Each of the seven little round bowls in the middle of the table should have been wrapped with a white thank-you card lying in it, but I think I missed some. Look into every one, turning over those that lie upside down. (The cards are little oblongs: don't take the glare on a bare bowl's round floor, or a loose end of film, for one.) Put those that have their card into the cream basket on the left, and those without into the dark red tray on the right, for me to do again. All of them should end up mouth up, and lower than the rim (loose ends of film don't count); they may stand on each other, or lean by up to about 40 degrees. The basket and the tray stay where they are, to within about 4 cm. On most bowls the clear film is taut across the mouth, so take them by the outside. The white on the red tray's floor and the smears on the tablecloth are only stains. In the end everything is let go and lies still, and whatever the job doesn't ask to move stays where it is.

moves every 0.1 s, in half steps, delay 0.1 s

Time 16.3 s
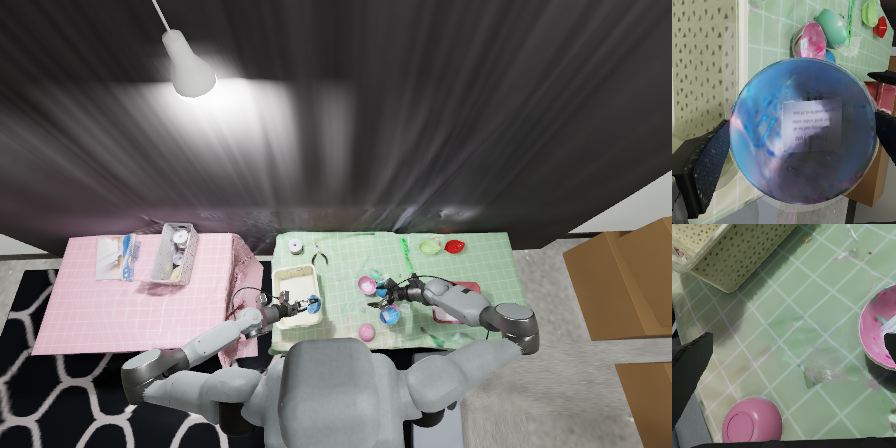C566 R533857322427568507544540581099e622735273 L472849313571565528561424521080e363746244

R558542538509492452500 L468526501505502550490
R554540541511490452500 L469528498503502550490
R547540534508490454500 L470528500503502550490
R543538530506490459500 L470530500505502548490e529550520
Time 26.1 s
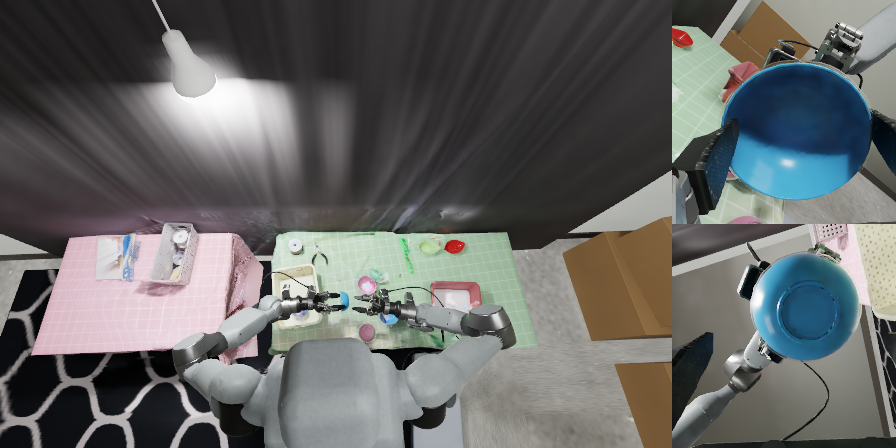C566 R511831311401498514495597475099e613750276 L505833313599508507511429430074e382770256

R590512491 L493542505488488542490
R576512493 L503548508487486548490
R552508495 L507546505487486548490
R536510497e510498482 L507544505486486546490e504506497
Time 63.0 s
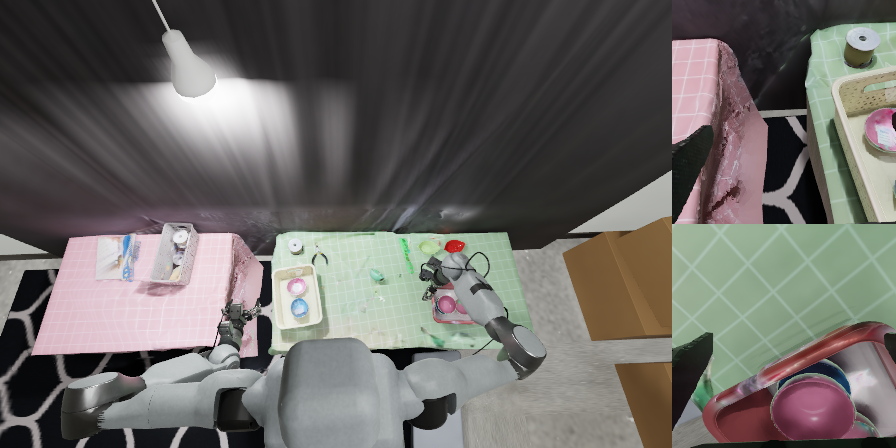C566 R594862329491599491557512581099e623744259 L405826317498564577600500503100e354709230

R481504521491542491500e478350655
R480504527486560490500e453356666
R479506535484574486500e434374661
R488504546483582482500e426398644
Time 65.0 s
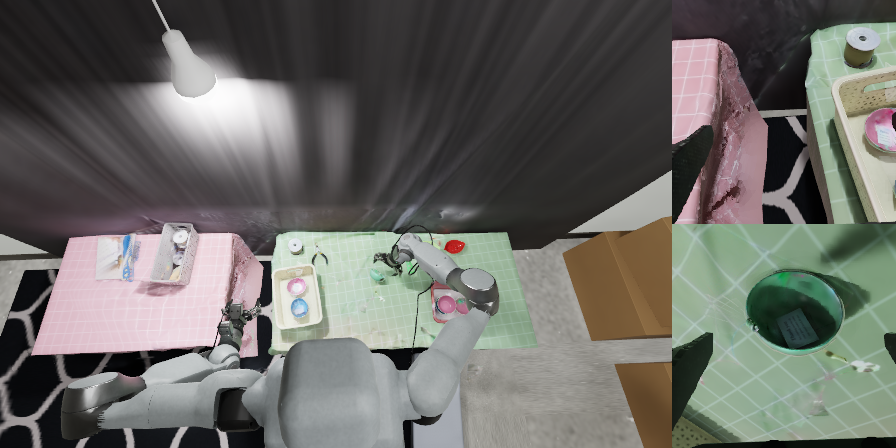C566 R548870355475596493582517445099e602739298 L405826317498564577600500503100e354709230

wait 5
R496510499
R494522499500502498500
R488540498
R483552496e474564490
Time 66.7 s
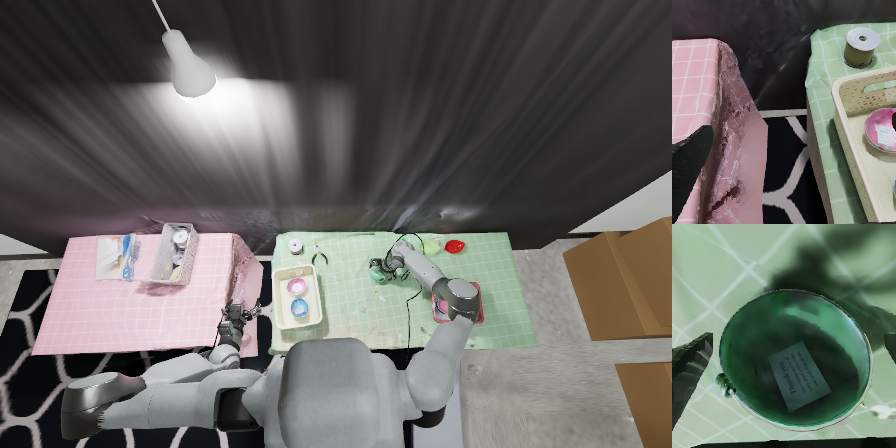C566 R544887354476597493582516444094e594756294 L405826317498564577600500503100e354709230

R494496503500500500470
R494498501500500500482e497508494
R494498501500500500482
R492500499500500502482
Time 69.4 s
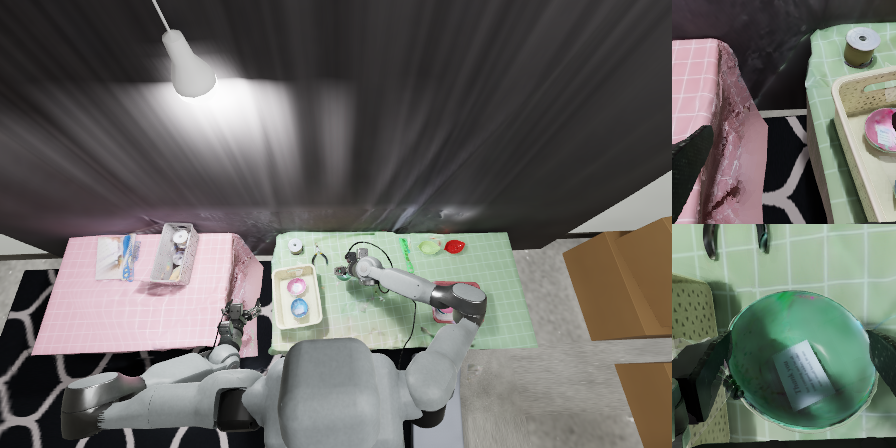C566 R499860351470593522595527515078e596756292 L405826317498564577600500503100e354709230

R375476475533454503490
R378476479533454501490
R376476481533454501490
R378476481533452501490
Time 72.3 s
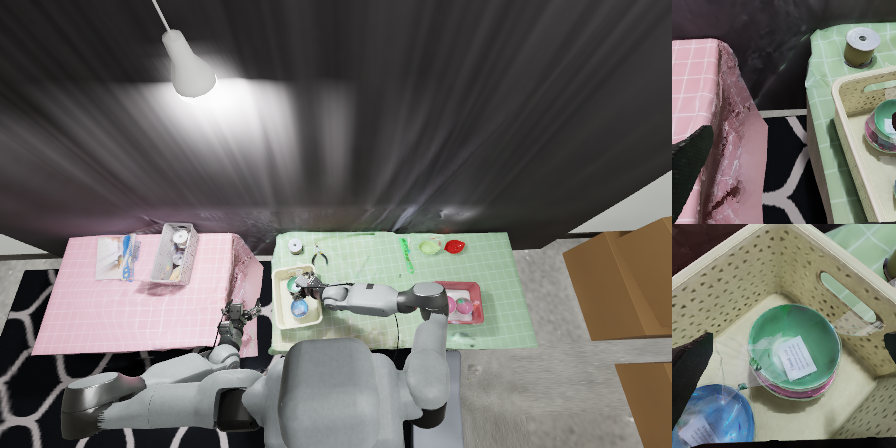C566 R449859339444574536554500584099e575767297 L405826317498564577600500503100e354709230

R506474497
R504488497
R504496501
R503498504
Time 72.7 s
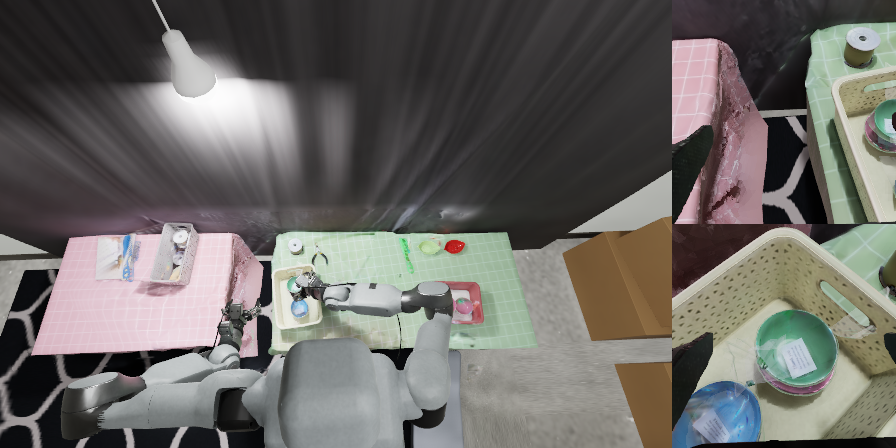C566 R449855338443574536554500584099e577765298 L405826317498564577600500503100e354709230

R503498504
R503500504
R504500501
hold
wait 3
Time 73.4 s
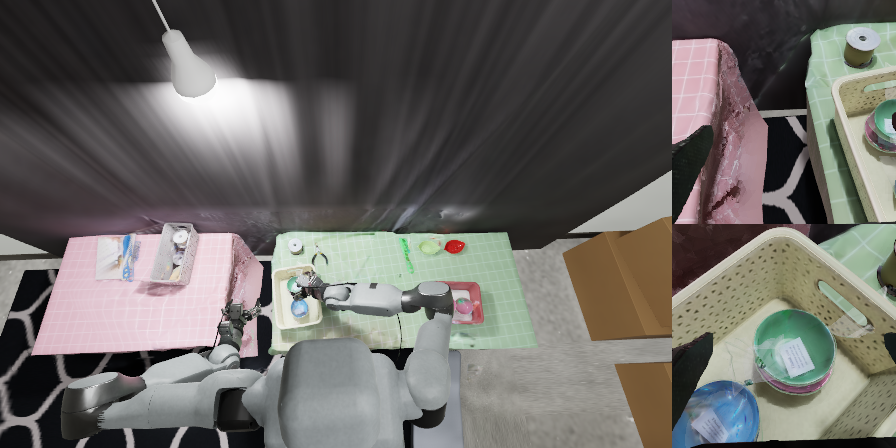C566 R450855338443574536554500584099e578765298 L405826317498564577600500503100e354709230

hold
hold
hold
hold
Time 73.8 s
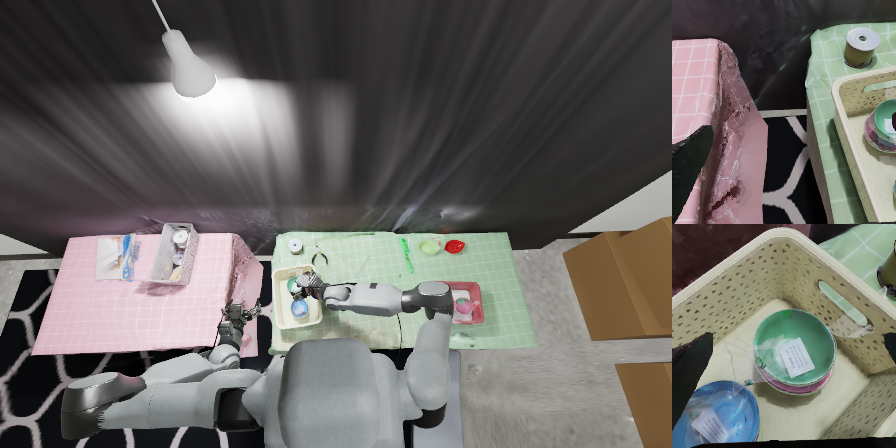C566 R450855338443574536554500584099e578765298 L405826317498564577600500503100e354709230

hold
hold
hold
hold
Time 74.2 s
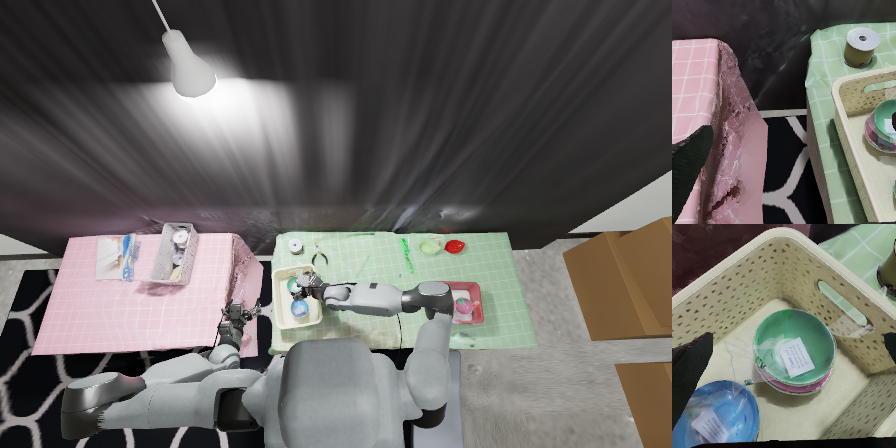C566 R450855338443574536554500584099e578765298 L405826317498564577600500503100e354709230

hold
hold
hold
hold
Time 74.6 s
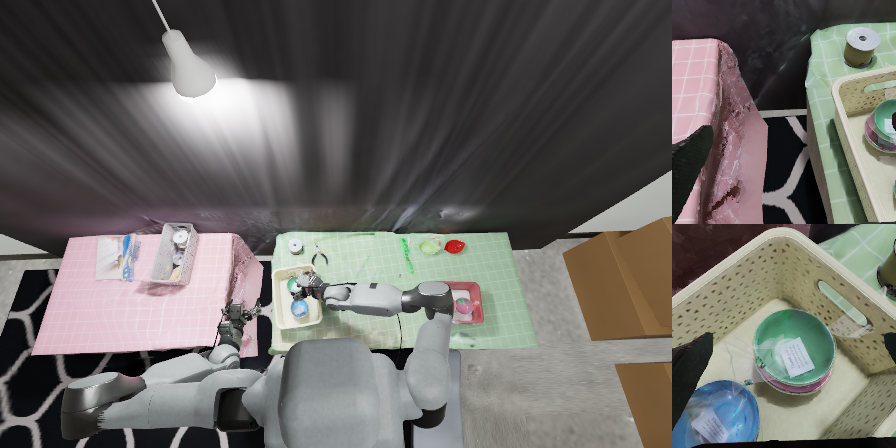C566 R450855338443574536554500584099e578765298 L405826317498564577600500503100e354709230

done
